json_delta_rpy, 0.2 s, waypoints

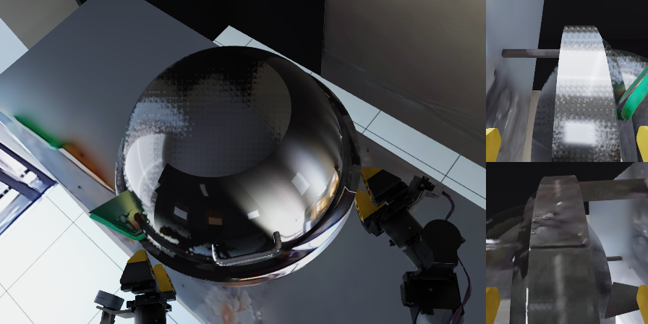R 615 113 224, 55 84 -3, -5 -1 -100, 93. L 315 438 216, 85 52 -5, 4 3 100, 93. Camera 276 107 995, 35 29 -89, 41 -90 -13

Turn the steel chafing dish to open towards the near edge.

{"right": {"position": {"x": -13.7, "y": 19.4, "z": 5.0}, "rotation": {"roll": -0.1, "pitch": -0.5, "yaw": 2.1}}, "left": {"position": {"x": 21.1, "y": -11.4, "z": 12.2}, "rotation": {"roll": 0.9, "pitch": -1.0, "yaw": -3.3}}}
